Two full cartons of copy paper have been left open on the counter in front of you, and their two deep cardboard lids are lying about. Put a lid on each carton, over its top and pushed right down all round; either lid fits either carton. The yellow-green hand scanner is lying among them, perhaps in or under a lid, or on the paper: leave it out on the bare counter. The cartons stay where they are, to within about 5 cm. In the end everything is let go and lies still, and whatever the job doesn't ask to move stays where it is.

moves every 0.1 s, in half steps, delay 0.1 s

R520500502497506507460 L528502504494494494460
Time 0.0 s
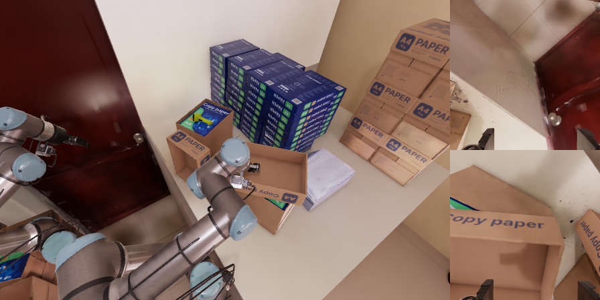C548 R516673381512587548402503520088 L335675418508587548402498520088

R539498502496514512460 L555506506488490489460
R577498502491526524460 L610510510476478480460
R607496502487538536490 L656514512467468473490
R629500500484546543460 L691516509459460469460
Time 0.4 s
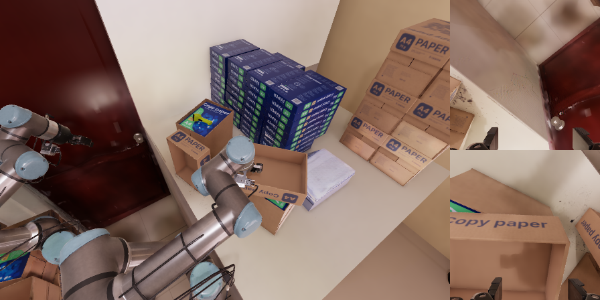C548 R522673381510589545404497526056 L343675419511590543401505514066

R643502499483550548464 L713520507455454469460
R646506497482552551473 L725520502453450470469
R646508497482552551473 L729520497452450471472
R643512496482552551487 L732520495453448473475
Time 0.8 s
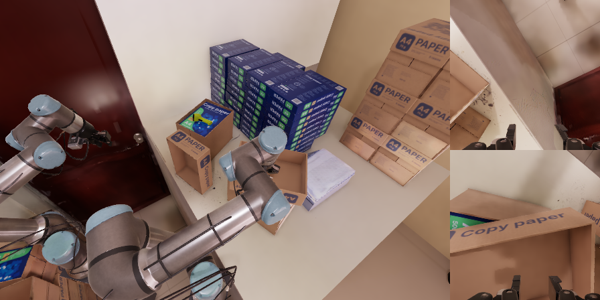C548 R538673381500593537413481546021 L368678420516594529402519493035

R640512498484552550500 L733520492452448476486
R640512498484552550500 L735518491452446476500
R638510499483552548500 L735516491455446476500
R644508498485552547500 L735512489455446476500
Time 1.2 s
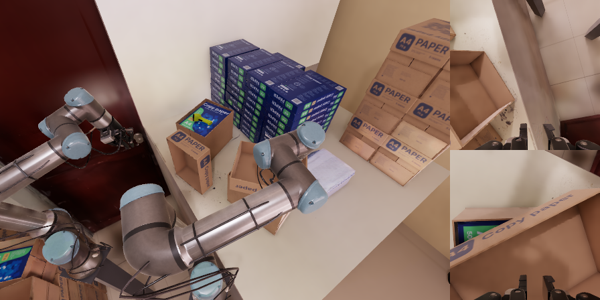C548 R555675381487594532431469565020 L396680420522597514409525467020

R648504496485552547500 L735508489455448476500
R655504491486552546500 L735504484455448476500
R658506489488552545500 L735500481453448477500
R655514489488552545500 L735502481454446479500
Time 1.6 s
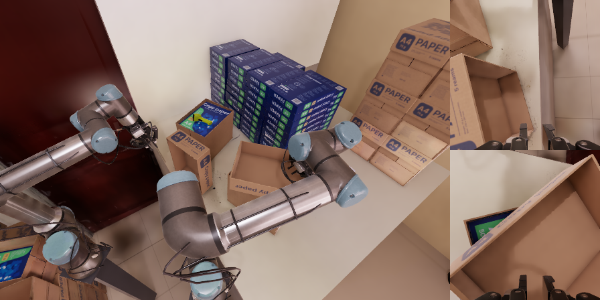C548 R573675381476592530453462580020 L424681418530595501421525444020

R651522486488552545500 L735502481454446479500
R638536492487550548500 L735510484453446482500
R624546496486550549500 L734516487453446482500
R606562505485548552500 L733528492452446483500
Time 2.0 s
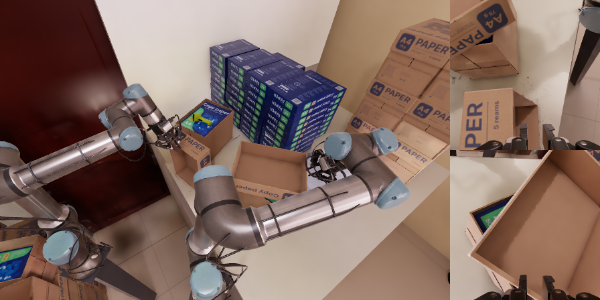C548 R590678380465588531479460589020 L451682417539592491439518423020

R590572512484548554500 L730538496450446484500
R570586522482546558500 L727552503451446486500
R554594530480544559500 L724564505449448487500
R534588533482538554500 L695564507455454488500
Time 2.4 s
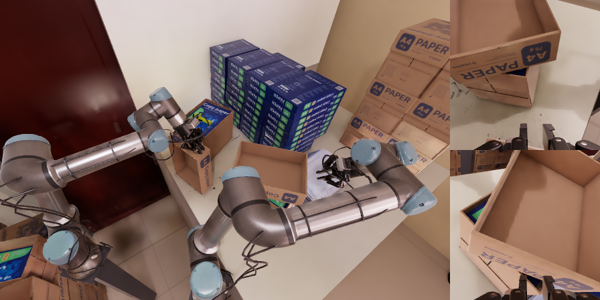C548 R600687381451581534506464593020 L479686417548586483459505409020

R523580533483532548500 L667564507460462489500
R513558525488522533500 L614548505472474494500
R506536517492514521500 L573532504482484497500
R502520511496506512500 L540518501490490499500
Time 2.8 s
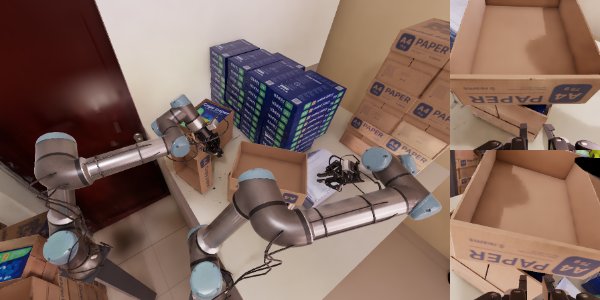C548 R603696385442573535523473594020 L497693417554581478472492404020

R501510506497504507500 L522508501494496499500
R501504502 L512504500
R501502502 L506502499
hold
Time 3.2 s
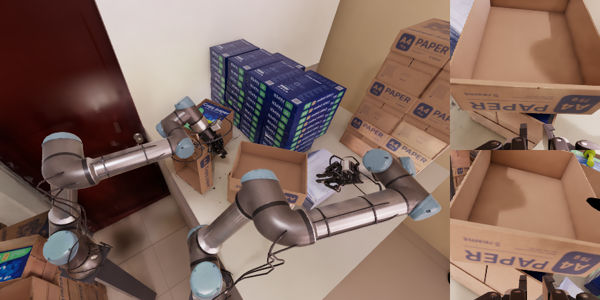C548 R603697385440572535526475593020 L500694418555581477474490404020

hold
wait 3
R495512503 L503514498
R488522507 L509528495
R476542515 L521552489497500499500
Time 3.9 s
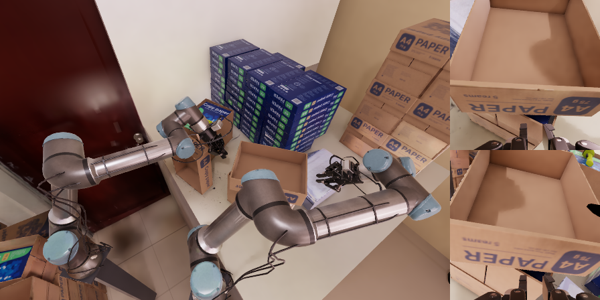C548 R603698386440572535526475593020 L500695417555580477474490404020

R465556519497500499500 L533572484
R455556523 L542572481
R449554524 L548568479496502498500
R452540521 L547552480
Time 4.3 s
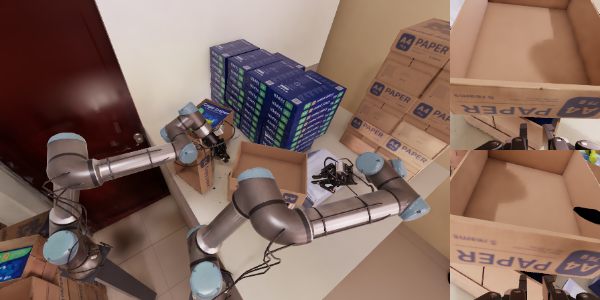C548 R599704388440572535526476594020 L504702415555580476474489404020

R455528518 L543536483
R463516513 L534522486
R469508510 L529512489
R478504506 L519506493
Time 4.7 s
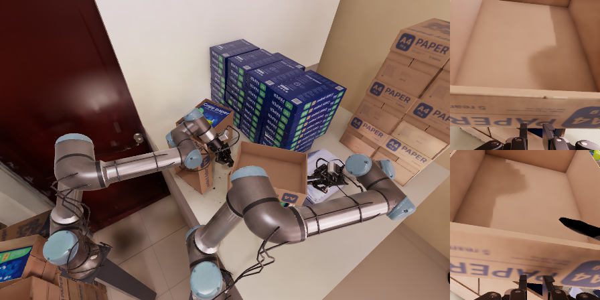C548 R594708390440572535526476594020 L509707413555579475473488404020

R486502504 L512502497
R492500503 L506502499
R494500501 L504500500
R494498501 L503500498
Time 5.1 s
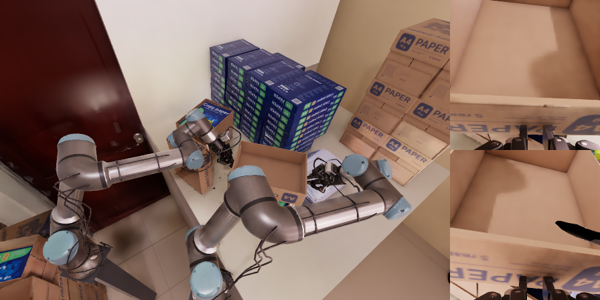C548 R593708390441573535526476594020 L510707413556579475473488404020

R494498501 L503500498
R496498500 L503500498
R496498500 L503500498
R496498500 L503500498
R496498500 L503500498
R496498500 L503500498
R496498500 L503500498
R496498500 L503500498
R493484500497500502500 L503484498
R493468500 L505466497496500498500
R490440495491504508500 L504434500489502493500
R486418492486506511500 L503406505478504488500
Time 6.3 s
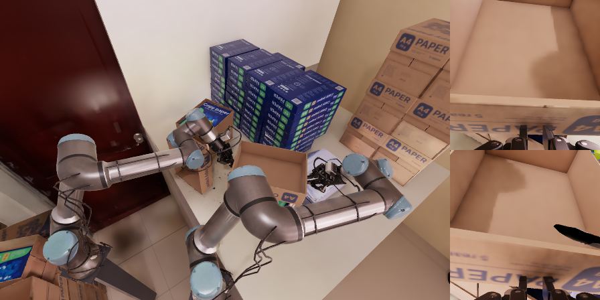C548 R593706390441573534526477594020 L510705413555579474473488404020

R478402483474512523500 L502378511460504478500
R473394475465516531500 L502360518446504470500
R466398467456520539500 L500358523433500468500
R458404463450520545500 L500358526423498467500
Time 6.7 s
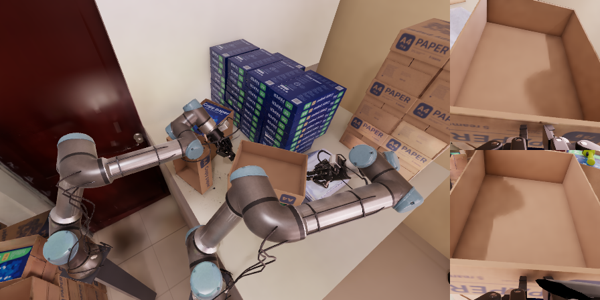C548 R591694388436571530533490594020 L510691415562568461470475408020

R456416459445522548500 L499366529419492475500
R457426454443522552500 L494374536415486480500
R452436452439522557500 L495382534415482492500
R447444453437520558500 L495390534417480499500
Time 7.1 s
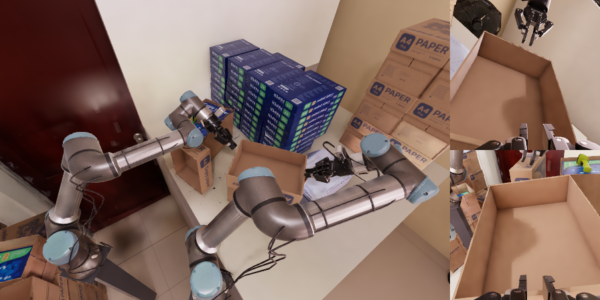C548 R585684383424562521540519590020 L511675418570545444470448420020

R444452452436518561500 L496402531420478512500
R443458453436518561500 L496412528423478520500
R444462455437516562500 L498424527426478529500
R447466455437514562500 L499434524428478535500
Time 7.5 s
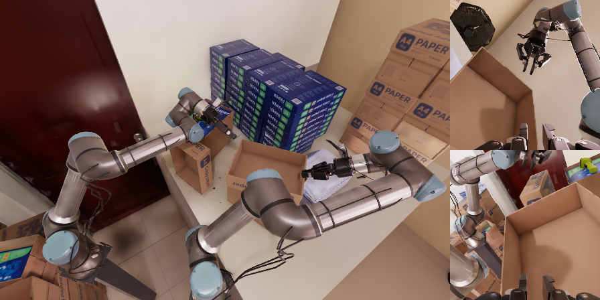C548 R578679378412546513538551577020 L511663421574529439479423439020

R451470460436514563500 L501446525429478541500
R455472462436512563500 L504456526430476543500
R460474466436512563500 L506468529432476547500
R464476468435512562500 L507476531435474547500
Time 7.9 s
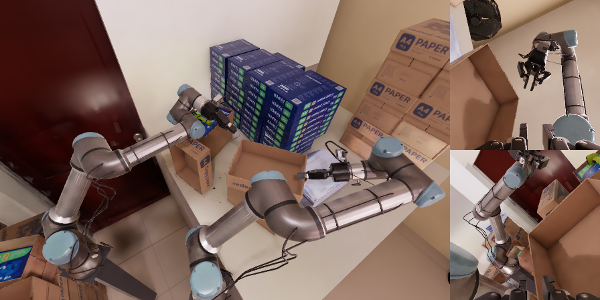C548 R572675373403524509525578558020 L511657424575523438499407463020

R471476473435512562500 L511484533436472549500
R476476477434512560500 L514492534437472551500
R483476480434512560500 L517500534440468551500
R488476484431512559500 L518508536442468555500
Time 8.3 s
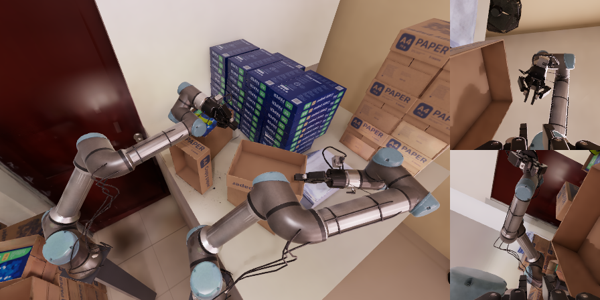C548 R568672370401502511505594533020 L513655427577523441521403490020

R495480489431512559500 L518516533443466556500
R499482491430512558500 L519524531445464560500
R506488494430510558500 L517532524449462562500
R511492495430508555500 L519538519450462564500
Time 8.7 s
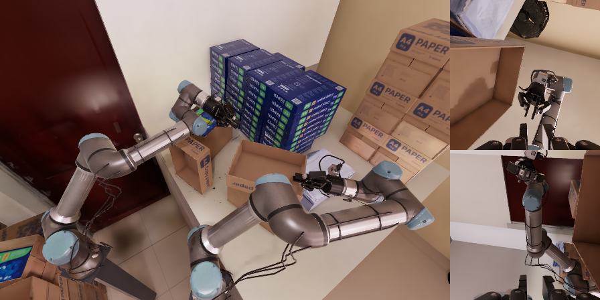C548 R567670369403482518483598505020 L515657431579528446543411517020

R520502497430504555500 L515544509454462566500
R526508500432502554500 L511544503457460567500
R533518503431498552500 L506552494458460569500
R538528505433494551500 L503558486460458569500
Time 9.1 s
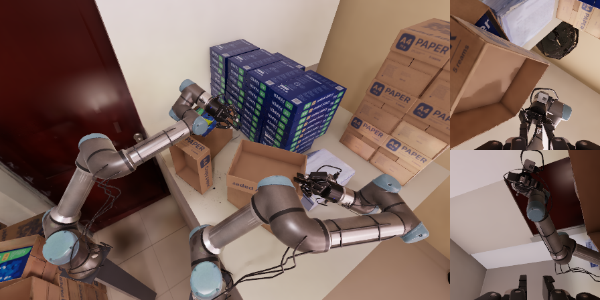C548 R569670369409467527461590478020 L517663432578540452561432540020

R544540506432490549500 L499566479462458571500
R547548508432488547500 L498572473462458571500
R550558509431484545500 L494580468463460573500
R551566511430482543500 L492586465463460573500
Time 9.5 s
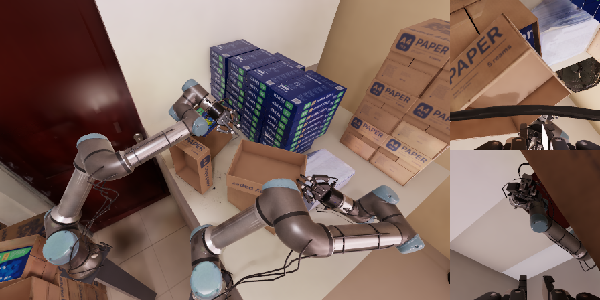C548 R574675370415459534447570453020 L517672430571555457568459561020

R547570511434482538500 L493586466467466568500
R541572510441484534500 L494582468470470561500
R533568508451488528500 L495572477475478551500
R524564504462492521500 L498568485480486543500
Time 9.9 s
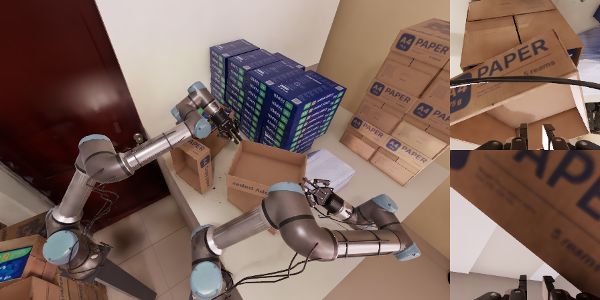C548 R579683372419456539442546433020 L517681426561567457566487574020

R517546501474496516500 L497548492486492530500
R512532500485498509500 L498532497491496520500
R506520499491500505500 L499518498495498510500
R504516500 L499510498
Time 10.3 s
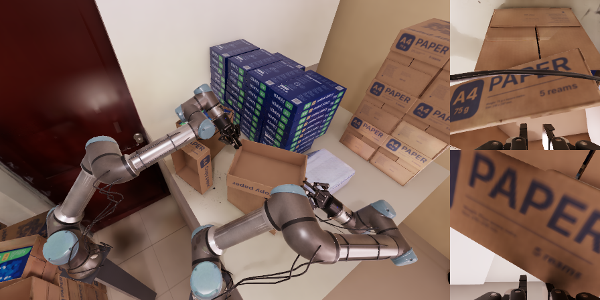C548 R581687372422455542441535428020 L517687425554572455565499576020

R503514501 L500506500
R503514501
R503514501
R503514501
